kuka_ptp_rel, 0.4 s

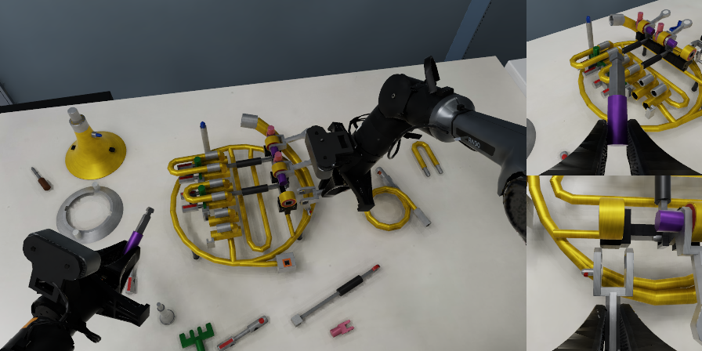R joints 9 112 -77 29 60 -99, 364 -140 102, 0 38 -92, 100 3 1, 10. L joints -4 47 -19 -80 21 91, 258 180 190, 73 -52 -44, -58 -81 0, 14. Camera -5 37 736, 54 -9 -83, -17 -99 0

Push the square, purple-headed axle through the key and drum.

R: PTP_REL {A1 -0.12, A2 -0.03, A3 0.21, A4 0.13, A5 -0.04, A6 -0.28}
R: GRIP(0.0)
L: PTP_REL {A1 0.24, A2 0.20, A3 0.01, A4 -0.58, A5 0.16, A6 0.73}
L: GRIP(0.0)
